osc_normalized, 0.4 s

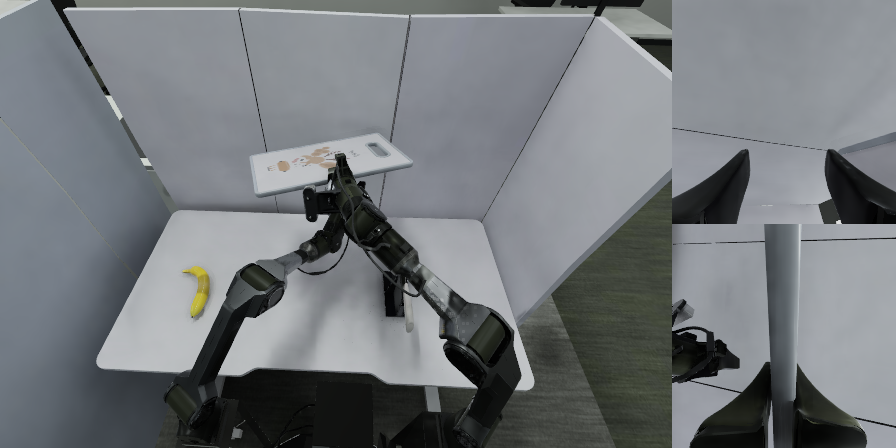R 431 23 432, 92 30 -26, 24 10 96, 11. L 599 -34 271, 89 -34 29, -13 41 90, 56. Camera -127 -16 912, 65 4 -76, 7 -100 0

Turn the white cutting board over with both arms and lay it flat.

[-0.009, 0.000, 0.005, -0.002, 0.000, 0.014, 1.00, 0.029, 0.241, -0.125, 0.290, 0.137, 0.075, -0.23]
